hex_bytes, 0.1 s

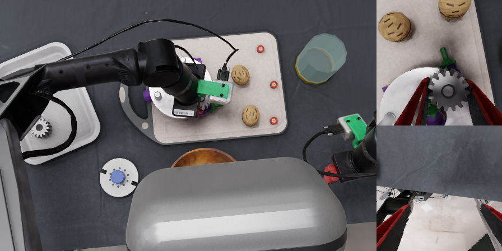R 310 883 56, 2 98 -21, 97 3 24, 91. L 25 973 224, 33 94 -6, -17 0 -99, 42. Camera 1038, 0 99 17, 100 0 0

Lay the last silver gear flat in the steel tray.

800800800800800800000822801787800800800AB5
